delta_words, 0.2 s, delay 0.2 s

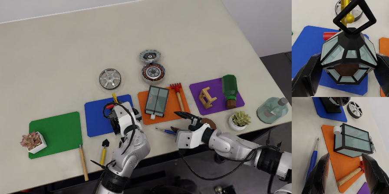R 97 636 262, -75 36 56, 17 -71 68, 50. L -81 652 297, -36 50 79, 91 -1 42, 64. Camera 712, 0 88 48, 100 0 0

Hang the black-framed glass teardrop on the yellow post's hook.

R right 0 tipaway 0 open 1 L left 3 down 7 away 3 tipaway 0 close 41
